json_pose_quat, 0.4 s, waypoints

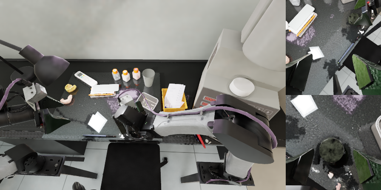R 214 12 35, 62 43 -66, 58 -81 1, 87. L 167 253 193, 55 -69 -47, -78 -62 0, 87. Camera -61 -81 645, 57 5 -82, 4 -100 -3
{"right": {"position": [0.214, 0.012, 0.035], "rotation": [0.122, -0.867, -0.279, -0.395], "gripper": 0.087}, "left": {"position": [0.167, 0.253, 0.193], "rotation": [0.225, 0.773, -0.373, 0.462], "gripper": 0.087}}

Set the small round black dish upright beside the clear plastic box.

{"right": {"position": [0.213, 0.018, 0.019], "rotation": [0.129, -0.864, -0.300, -0.382]}, "left": {"position": [0.167, 0.253, 0.194], "rotation": [0.224, 0.773, -0.373, 0.461]}}
